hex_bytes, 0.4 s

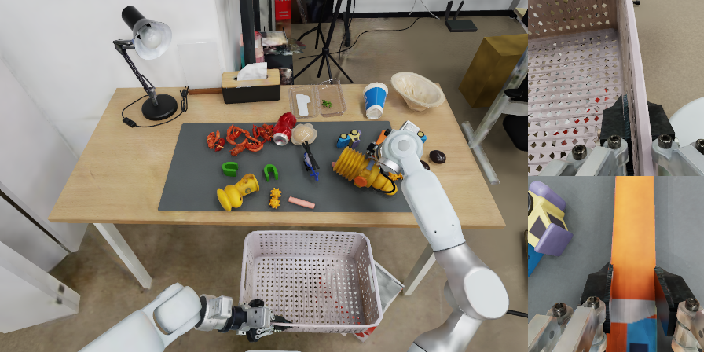R 326 833 731, 6 79 61, 81 33 -49, 28. L 19 881 217, 82 57 2, -4 10 -99, 3. Camera 863, -4 78 62, 100 5 0

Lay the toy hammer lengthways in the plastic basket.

88F7A472E80885D7FEFFF800800800800800800FFF
